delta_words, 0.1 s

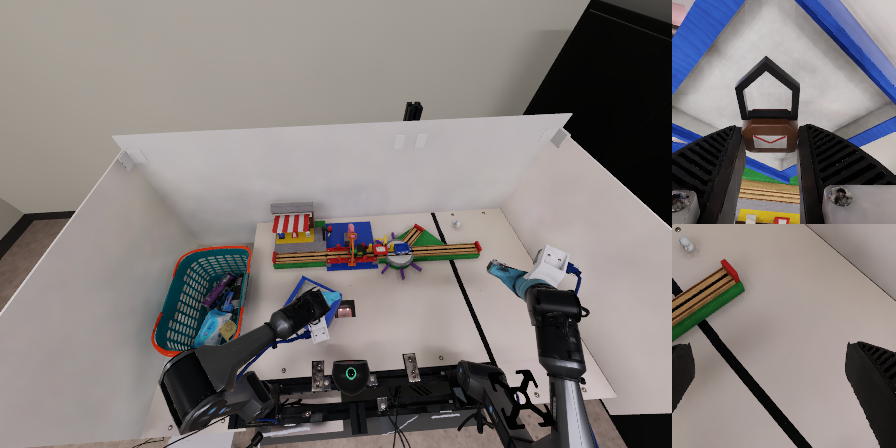R 471 612 297, 41 71 57, 81 0 -59, 89. L -84 777 301, -12 92 37, -96 -1 -28, 28. Camera 866, -1 79 62, 100 1 0

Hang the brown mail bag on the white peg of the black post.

R right 0 open 1 L right 1 up 1 away 1 tipaway 0 close 13
